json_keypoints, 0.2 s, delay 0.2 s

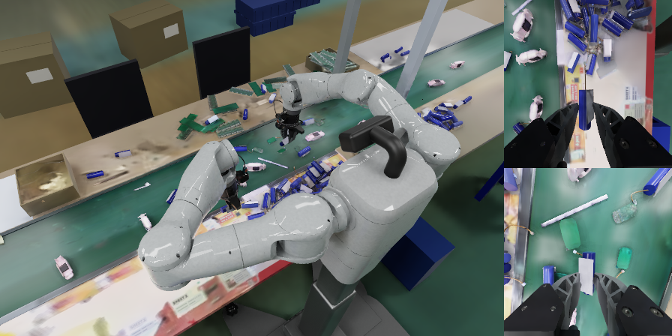R 552 -202 44, -1 7 -100, 99 17 0, 21. L 323 212 134, 3 -13 -99, -100 2 -3, 22. Camera -264 496 1050, 56 -35 -75, -53 -85 0
{"right": {"points": [553.9, -210.3, 164.2, 532.0, -205.8, 44.5, 572.5, -199.0, 44.4]}, "left": {"points": [319.2, 227.7, 253.3, 301.4, 211.9, 133.8, 343.7, 211.1, 135.1]}}

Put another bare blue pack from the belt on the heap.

{"right": {"points": [554.0, -209.0, 139.5, 542.6, -203.0, 19.7, 562.3, -199.6, 19.7]}, "left": {"points": [278.1, 115.4, 252.8, 258.9, 96.9, 135.4, 277.6, 89.9, 135.1]}}
